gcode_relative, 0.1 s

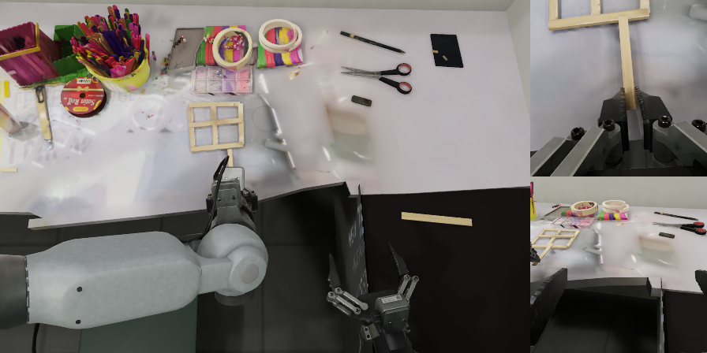R 421 -199 153, 95 16 -27, 17 -99 0, 100. L 567 22 35, 57 4 -82, 8 -100 0, 8. Camera 322 -13 854, 31 -4 -95, -1 -100 4

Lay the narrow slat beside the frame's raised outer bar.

T2 G91 G1 X0.4 Y-0.7 Z-3.1 A0.0 B0.0 C0.0 S0.0
